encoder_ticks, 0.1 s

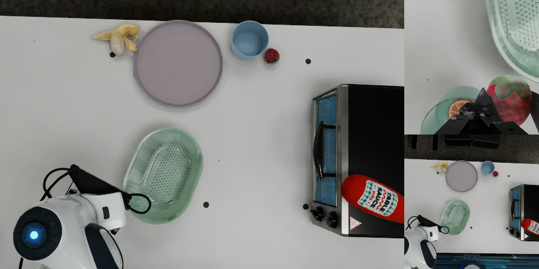R joints 25 -6 12 -148 4 141 66, 351 258 151, 0 -1 -100, -56 -83 1, 40. Camera 450 51 1013, 9 -3 -100, 2 -100 3
2333,1984,2179,365,2098,3652,2800,40

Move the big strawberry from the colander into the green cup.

2365,2017,2222,405,2095,3649,2880,0
